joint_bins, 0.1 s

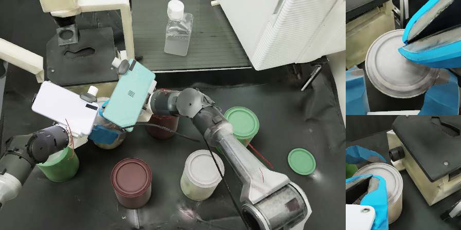R joints 25 105 -88 51 38 70, 457 62 163, 38 69 -61, 87 -49 -1, 0. L joints -16 90 -70 -16 32 168, 444 84 111, 54 -41 -73, -60 -80 0, 94. Camera 21 -6 923, 46 -13 -88, -15 -99 7

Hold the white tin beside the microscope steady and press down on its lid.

128 128 130 130 126 125 0 128 128 128 128 128 128 222
